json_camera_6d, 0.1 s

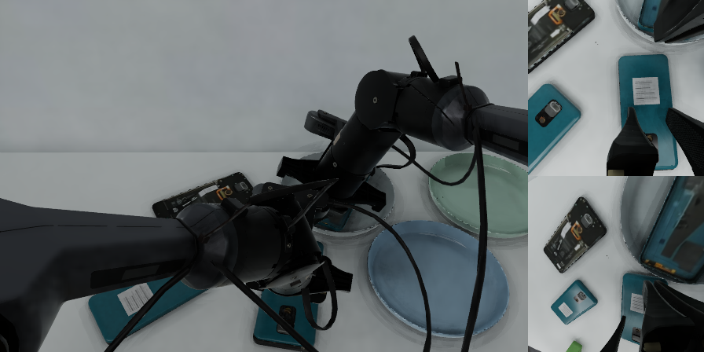R 65 52 621, -32 60 73, 93 33 13, 6. L 34 132 571, 10 37 93, 97 18 -17, 43. Camera 524, 0 -72 -69
{"right": {"position": [0.065, 0.052, 0.621], "rotation": [0.163, -0.723, 0.671, 0.933, 0.334, 0.133], "gripper": 0.006}, "left": {"position": [0.034, 0.132, 0.571], "rotation": [0.231, -0.913, 0.336, 0.968, 0.181, -0.174], "gripper": 0.043}}

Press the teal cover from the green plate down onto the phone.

{"right": {"position": [0.053, 0.065, 0.617], "rotation": [0.175, -0.728, 0.663, 0.930, 0.343, 0.131], "gripper": 0.005}, "left": {"position": [0.039, 0.136, 0.558], "rotation": [0.308, -0.912, 0.270, 0.936, 0.240, -0.256], "gripper": 0.006}}
